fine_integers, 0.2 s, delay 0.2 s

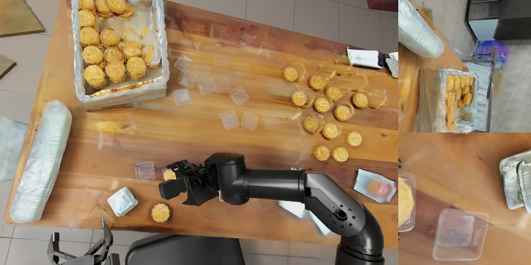R 479 -48 28, 21 40 -89, 98 -6 20, 62. L 463 227 232, 96 -15 -25, -15 -99 2, 105. Camera 481 37 948, 12 -25 -96, -37 -91 19
47932,-4811,2775,-20931,-20457,-6594,6221,46256,22665,23173,23988,-1601,18563,10460

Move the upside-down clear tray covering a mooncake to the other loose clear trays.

49022,-6085,8769,-20921,-20457,-6680,6032,46257,22665,23173,23988,-1601,18563,10460
